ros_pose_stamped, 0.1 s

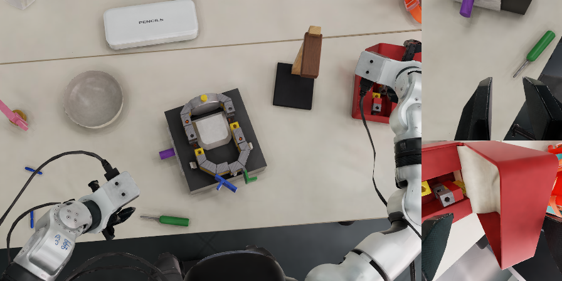R 394 -382 129, 57 -28 -77, 71 -32 63, 78. L 198 164 115, 23 -44 -87, -89 -46 0, 28. Camera 93 22 938, 24 -3 -97, -12 -99 0
right_pose: {position: {x: 0.3945, y: -0.3820, z: 0.1290}, orientation: {x: 0.792, y: 0.509, z: 0.173, w: 0.289}}
right_gripper: {position: 0.0784}
left_pose: {position: {x: 0.1983, y: 0.1636, z: 0.1146}, orientation: {x: 0.827, y: -0.502, z: 0.217, w: 0.132}}
left_gripper: {position: 0.0275}

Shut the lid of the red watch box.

right_pose: {position: {x: 0.3493, y: -0.3646, z: 0.1118}, orientation: {x: 0.805, y: 0.515, z: 0.153, w: 0.251}}
right_gripper: {position: 0.0779}
left_pose: {position: {x: 0.1982, y: 0.1635, z: 0.1146}, orientation: {x: 0.826, y: -0.503, z: 0.217, w: 0.132}}
left_gripper: {position: 0.0283}
